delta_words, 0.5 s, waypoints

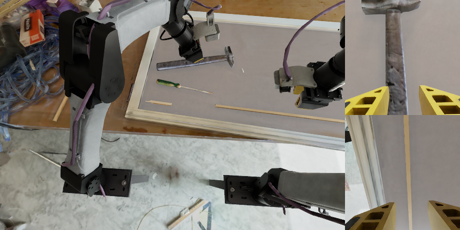R 334 418 206, -1 100 -1, 15 1 99, 32. L 75 473 416, 55 83 4, 10 -2 -99, 30. Camera 545, -4 93 35, 100 4 0

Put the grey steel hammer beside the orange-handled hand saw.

R right 0 open 1 L right 16 down 1 away 14 ccw 2 tipleft 1 open 1
